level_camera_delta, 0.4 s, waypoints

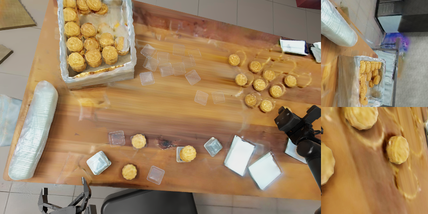R 870 923 198, 34 68 65, 88 0 -47, 66. L -169 716 -89, -22 25 94, 97 -2 24, 105. Camera 948, 19 96 20, 98 -19 0

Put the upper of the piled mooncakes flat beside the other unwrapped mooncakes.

R487446476500500500502
